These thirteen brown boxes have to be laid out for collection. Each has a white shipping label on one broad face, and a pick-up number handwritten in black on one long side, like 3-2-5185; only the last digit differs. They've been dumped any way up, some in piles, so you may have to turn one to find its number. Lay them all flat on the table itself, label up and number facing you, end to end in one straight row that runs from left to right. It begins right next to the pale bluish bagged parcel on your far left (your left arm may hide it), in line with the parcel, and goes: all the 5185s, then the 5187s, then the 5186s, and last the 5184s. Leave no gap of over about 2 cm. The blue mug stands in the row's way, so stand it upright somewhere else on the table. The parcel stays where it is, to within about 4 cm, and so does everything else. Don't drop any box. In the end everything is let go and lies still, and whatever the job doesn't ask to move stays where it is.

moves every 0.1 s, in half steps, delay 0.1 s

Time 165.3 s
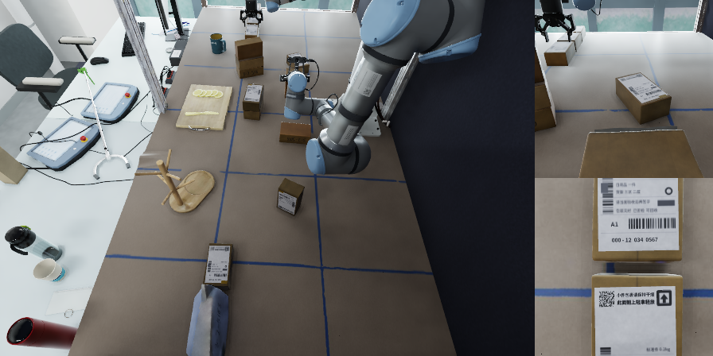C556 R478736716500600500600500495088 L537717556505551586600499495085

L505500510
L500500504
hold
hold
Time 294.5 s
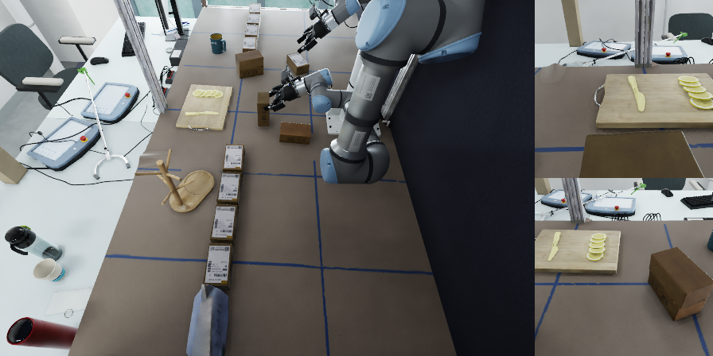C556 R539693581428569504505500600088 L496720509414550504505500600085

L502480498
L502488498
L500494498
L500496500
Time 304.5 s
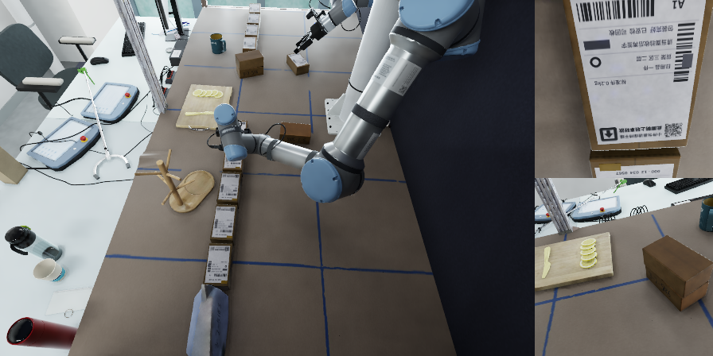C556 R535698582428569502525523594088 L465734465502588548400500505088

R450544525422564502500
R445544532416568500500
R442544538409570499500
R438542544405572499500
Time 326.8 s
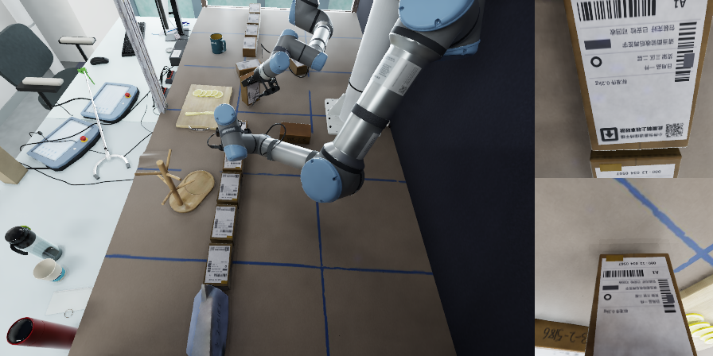C556 R481718546457571557420500440085 L465734465502588548400500505087

R496496500
R498498500
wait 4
R500500500502498498490
R504496500501496494490
R508490497503490488490
R514484495502484480490
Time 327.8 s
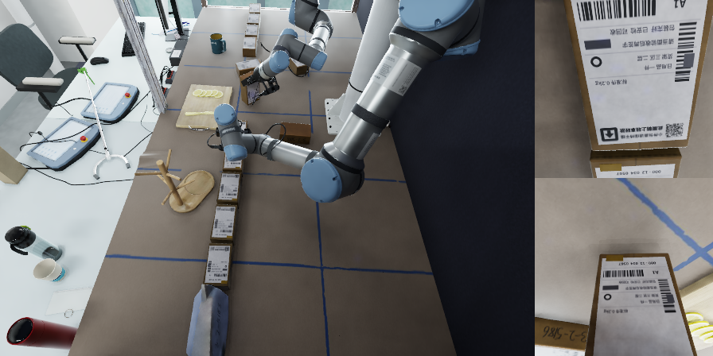C556 R480717546458571556420501440085 L465734465502588548400500505087

R519476492503476472490
R525470491502470464490
R531464489504462455490
R535458488503456451490
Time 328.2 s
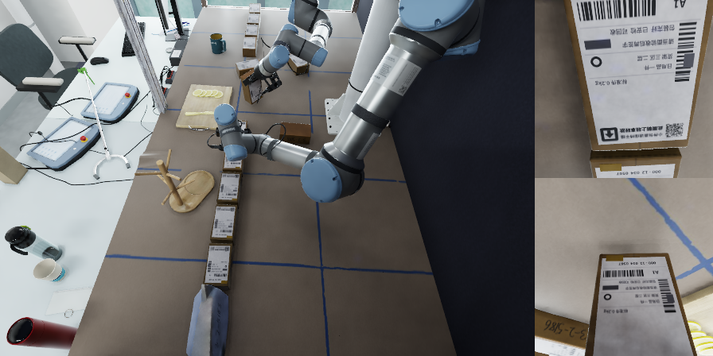C556 R483714544461576553428511431085 L465734465502588548400500505087

R541454488503448447490
R545448485501442446490
R549444483500436444490
R553442483498432444490
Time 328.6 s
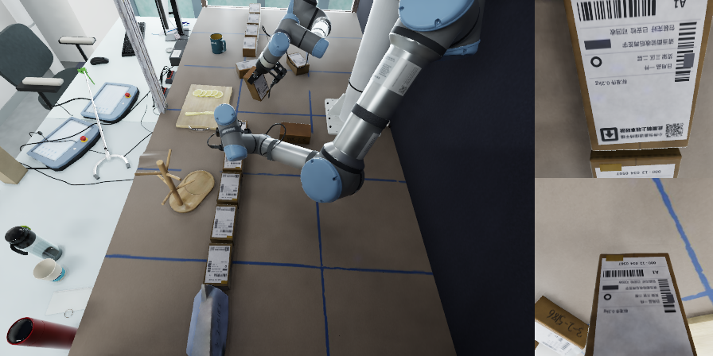C556 R488708542468583546449526418085 L465734465502588548400500505087

R557440482497430446490
R557438482495428448490
R558438482491428451490
R557438482491428455490
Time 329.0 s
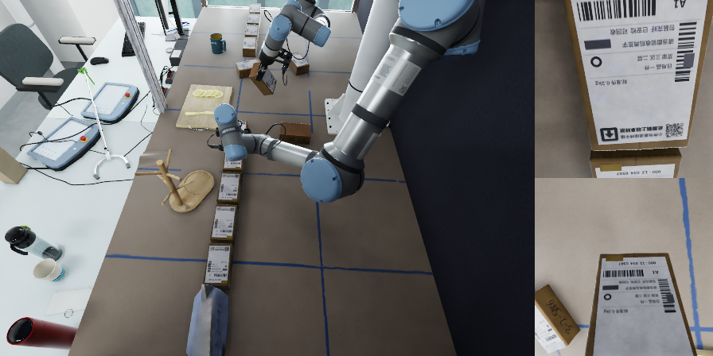C556 R494700540476590536482532407085 L465734465502588548400500505087

R555440482490430459490
R551444485488434465490
R547450487489440471490
R541456490489448475490
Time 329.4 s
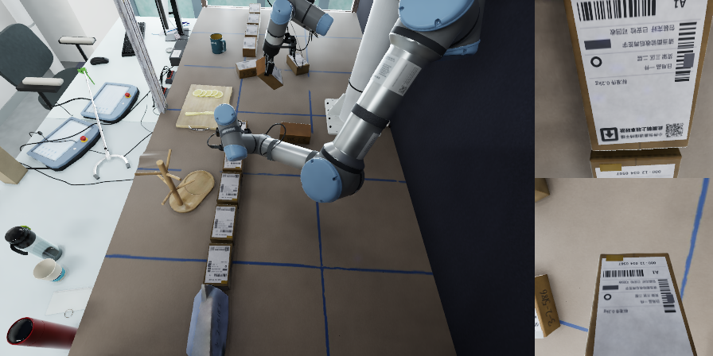C556 R501693537483595525515528405085 L465734465502588548400500505087

R533466493492458481490
R526476495495470486490
R516486498497482490490
R510492501499490494490
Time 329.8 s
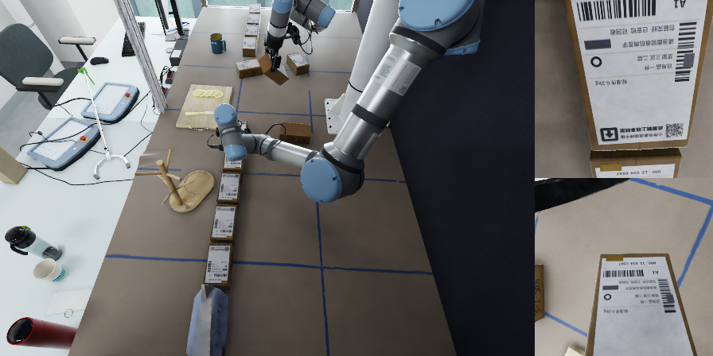C556 R504689536486597520532523408085 L465734465502588548400500505087

R504498504
hold
hold
hold
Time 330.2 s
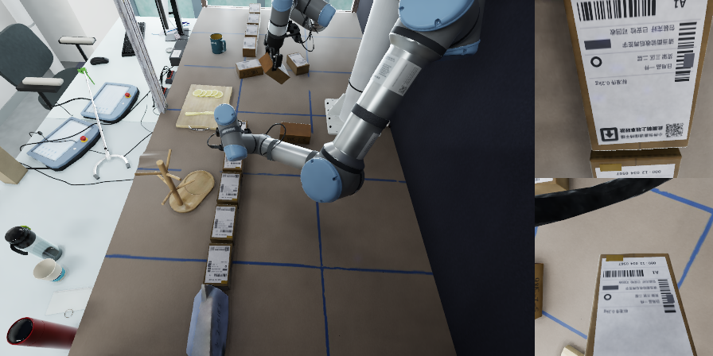C556 R505688536488597519535523409085 L465734465502588548400500505087

R500500500498498500490
R496502498498494500490
R489504495496488500490
R483506492492482501490
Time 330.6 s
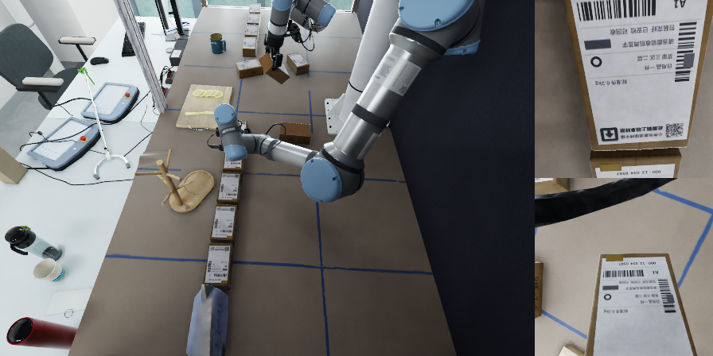C556 R505688536487597518536522409085 L465734465502588548400500505087

R475506486490474501490
R466506483486464501490
R460506480484456502490
R454506479482448502490
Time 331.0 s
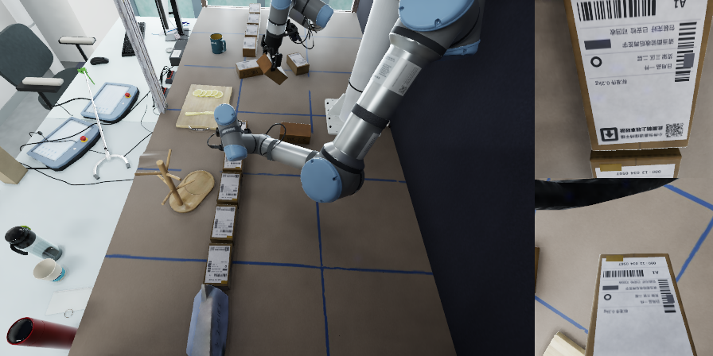C556 R502689535485598513545519413085 L465734465502588548400500505087

R447504477480440504490
R443500478479432506490
R439498478479426510490
R438492480479420514490
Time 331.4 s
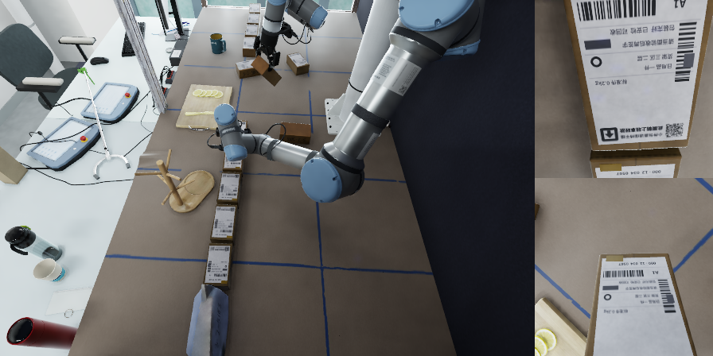C556 R495689531482598499567512427085 L465734465502588548400500505087

R436486482478414520490
R436480484478410524490
R439474488479406530490
R441468492481404534490
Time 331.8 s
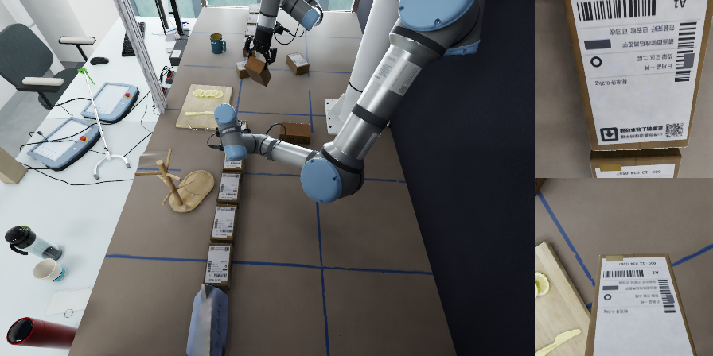C556 R488687529477596482588513455085 L465734465502588548400500505087

R443464498482402540490
R448458503484402544490
R453454509487402548490
R459450514487402554490
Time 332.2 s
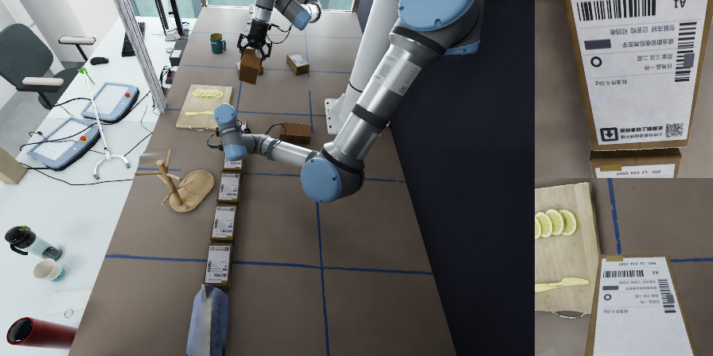C556 R481682528473589464596526492085 L465734465502588548400500505087

R466446520490404557490
R472444525490406559490
R479444530492410563490
R485444536494414563490
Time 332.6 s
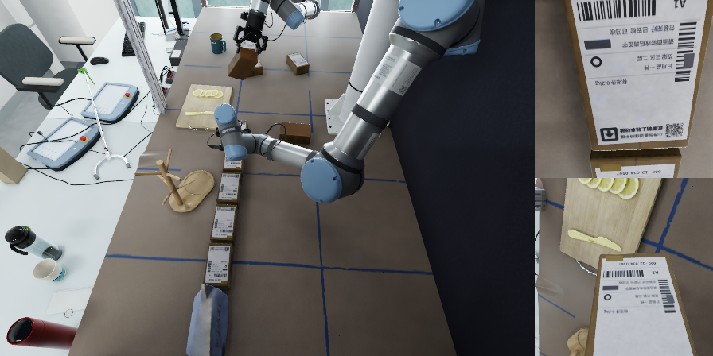C556 R477675530470580448583549528085 L465734465502588548400500505087

R492444539496418565490
R496446541496424565490
R500450542498428562490
R504454542498434560490
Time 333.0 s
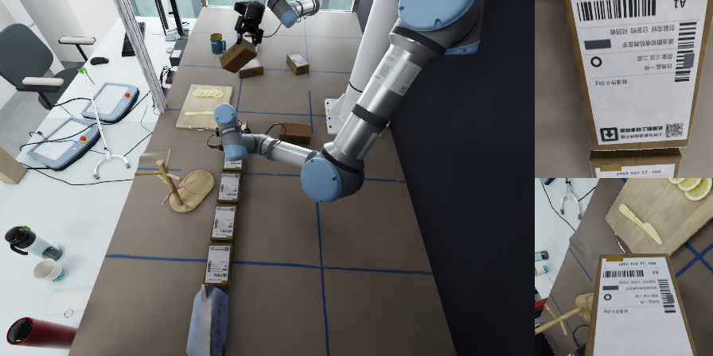C556 R476668535470571436553568550085 L465734465502588548400500505087

R508458541500442556490
R510464539499448552490
R510468535499456546490
R509474531500464538490
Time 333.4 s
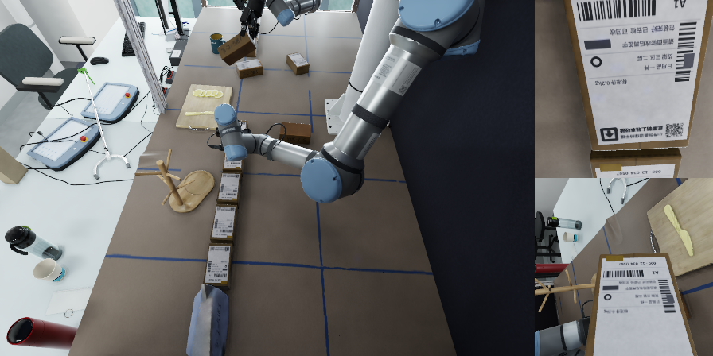C556 R477662539471563428523577559085 L465734465502588548400500505087

R507480525499472530490
R504488520500480522490
R503494514499488514490
R501498508501494508490
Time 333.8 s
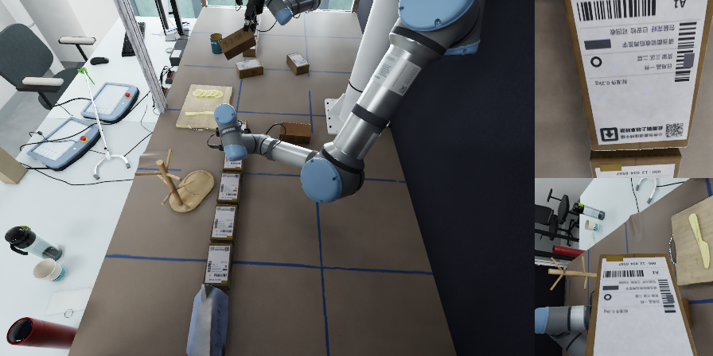C556 R478660542471560425506579561085 L465734465502588548400500505087

R501500506
hold
hold
hold
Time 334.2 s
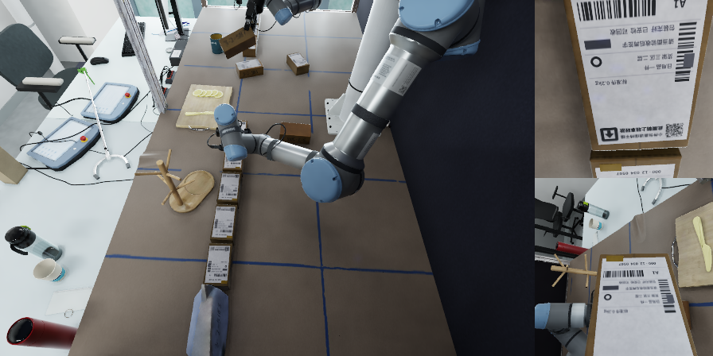C556 R478660543471559425504579561085 L465734465502588548400500505087

R498504500500498500490
R494514497502496504490
R487528491505490510490
R480544486508482515490
R476562480512474521490
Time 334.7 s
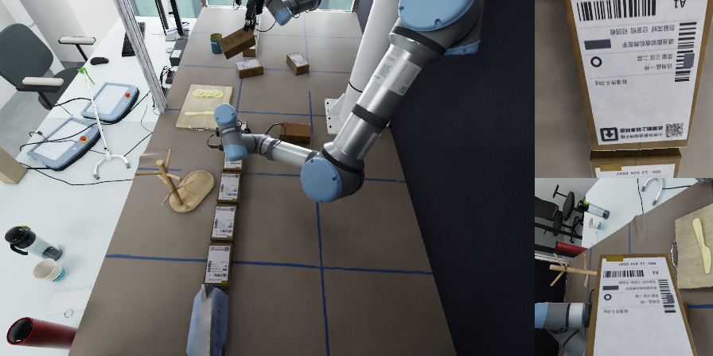C556 R477661543471560425500578562085 L465734465502588548400500505087

R471582475515468527490
R467598471517460532490
R465614469520454538490
R465626467522448542490
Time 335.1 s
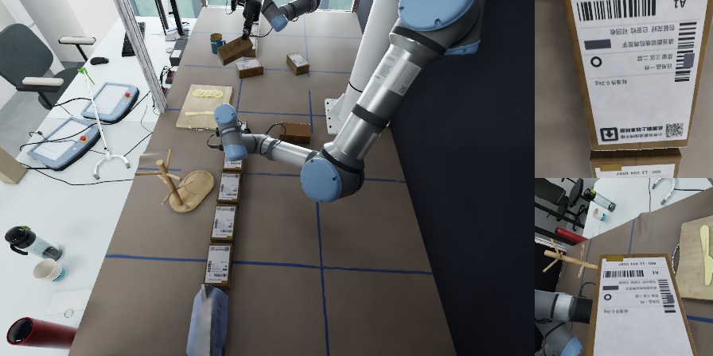C556 R473671540475561425482573566085 L465734465502588548400500505087

R467638467523444548490
R469646467523440550490
R473654469523436552490
R477658470522434554490
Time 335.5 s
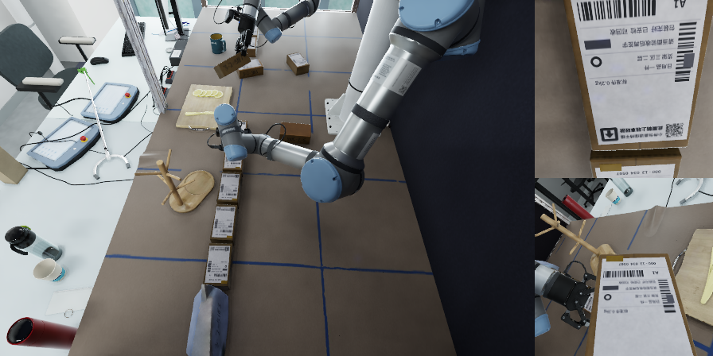C556 R469686537479564426457562566085 L465734465502588548400500505087

R481660474522432554490
R488658477520430554490
R494654481520430554490
R500648484517432553490
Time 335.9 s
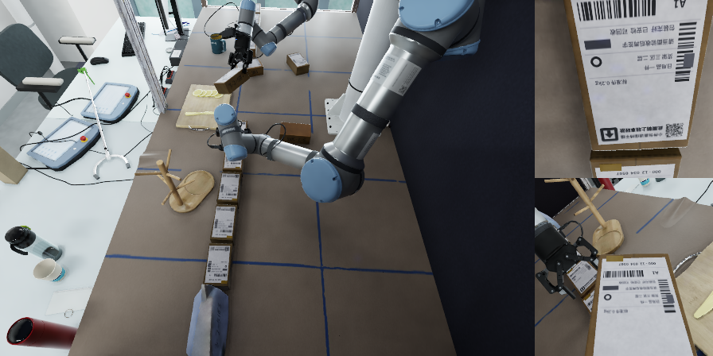C556 R466707534486567427424540552085 L465734465502588548400500505087

R505642487515434551490
R509632491513436547490
R513622493510440543490
R516610494510446539490
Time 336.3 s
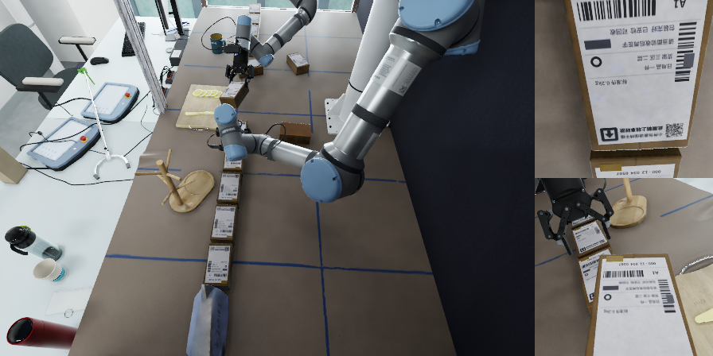C556 R466722534490569428408522533085 L465734465502588548400500505087

R518596496508452535490
R518580496507460529490
R516564496504466524490
R514546497504476516490
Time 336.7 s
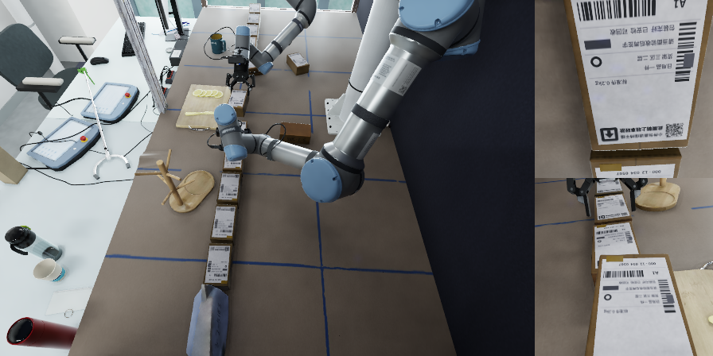C556 R467734534494570429401506514085 L465734465502588548400500505087

R510528497501484510490
R508516495501490506490
R506508495
R506504495
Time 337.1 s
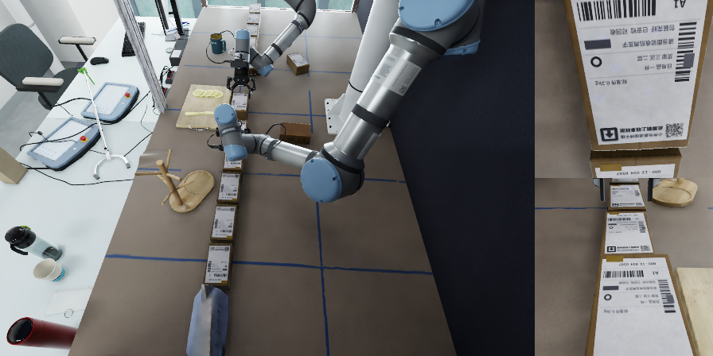C556 R468738534496571430400500506085 L465734465502588548400500505087

R506504495
R506502495
R504502496
hold
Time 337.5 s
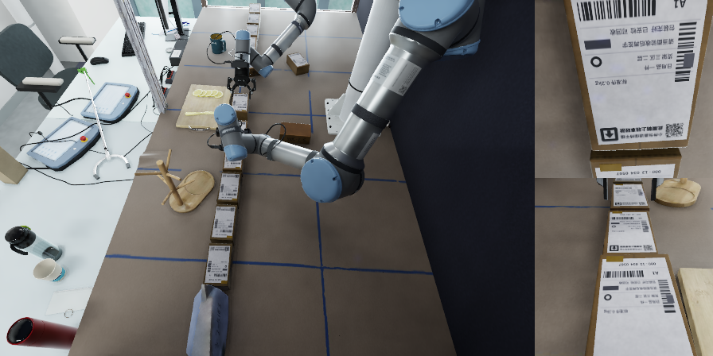C556 R469739533496571430400500505085 L465734465502588548400500505087

hold
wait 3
R499506492
R498514482
R497522474
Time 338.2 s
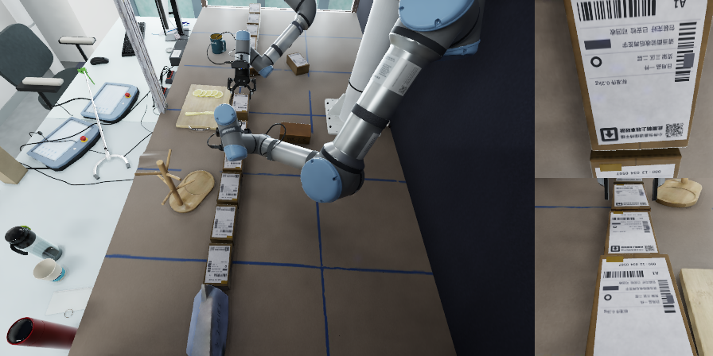C556 R469739533497571430400500505085 L465734465502588548400500505087

R497526466
R497524470
R498524478
R499526486
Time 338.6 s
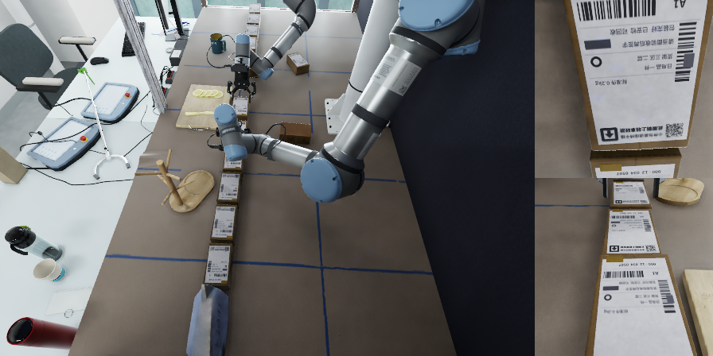C556 R469742529497571430400500505085 L465734465502588548400500505087

R499524494
R500522496
R500516498
R500512500
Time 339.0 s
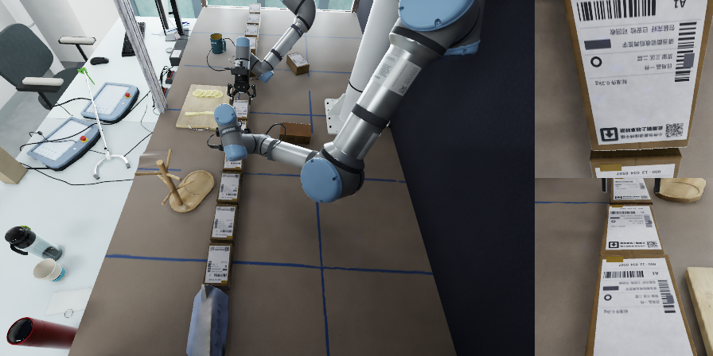C556 R468745528497571430400500505085 L465734465502588548400500505087

R500506500500500500514
hold
hold
R500500502
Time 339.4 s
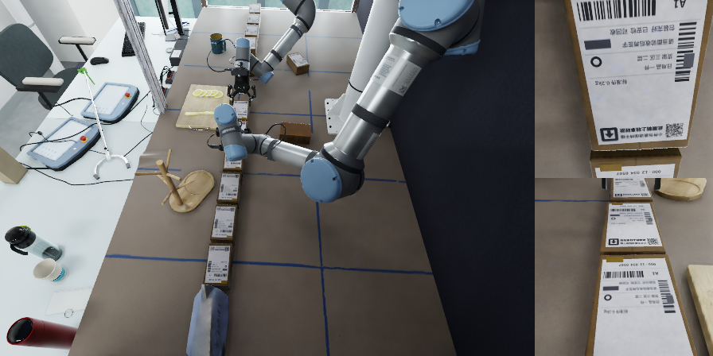C556 R468745528497571430400500505085 L465734465502588548400500505087

R501490510
R500482518
R501474526
R499470534
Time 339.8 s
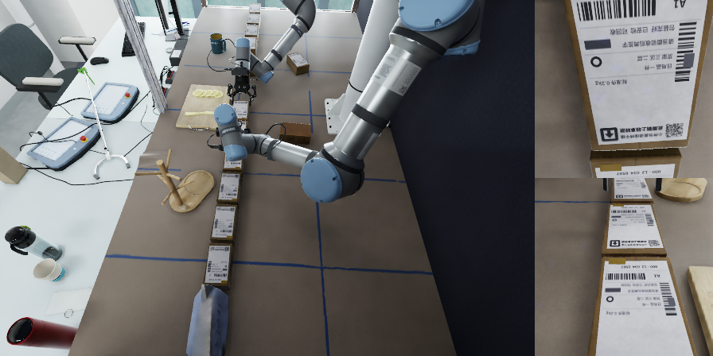C556 R469744529497571429400500505088 L465734465502588548400500505087

R497472532
R499470534
R500470536
R498468536
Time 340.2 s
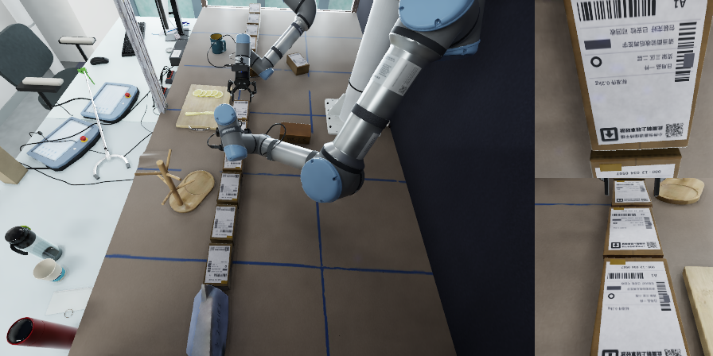C556 R469741532497571429400500505088 L465734465502588548400500505087

R498466538
R497470534
R499478526
R498486518
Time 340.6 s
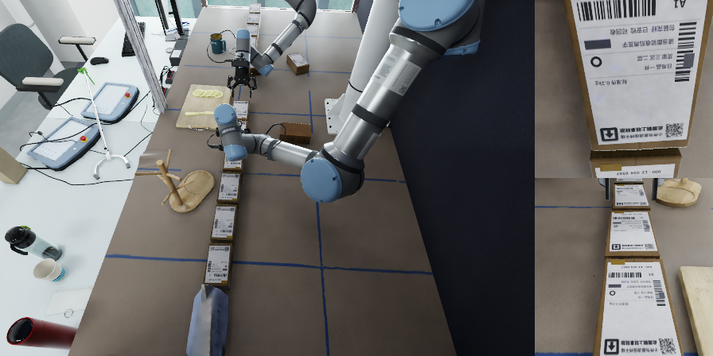C556 R469737536497571429400500505088 L465734465502588548400500505087

R497492512
R497496508
R497498506
R499498506
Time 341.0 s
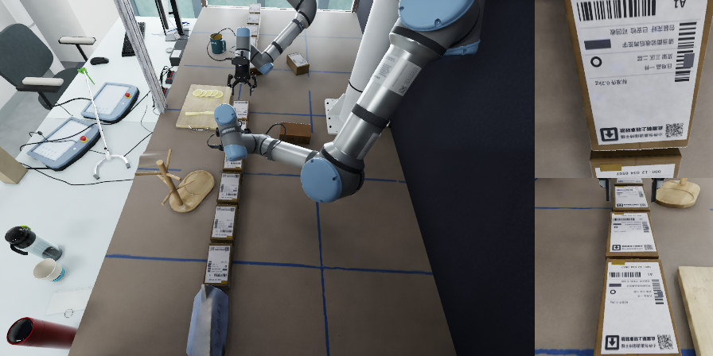C556 R469736537497571429400500505088 L465734465502588548400500505087

R498498504
hold
hold
hold
hold
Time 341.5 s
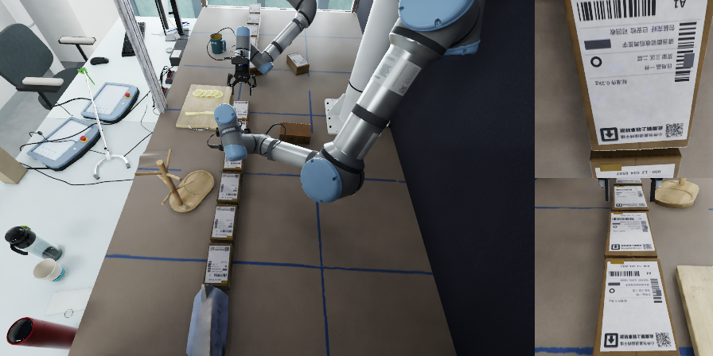C556 R469736538497571430400500505088 L465734465502588548400500505087

hold
R503502508
R513508529502498504500
R526512562505496510500
R546516602508492515500
R566516640512488523500
R588510672515484529500
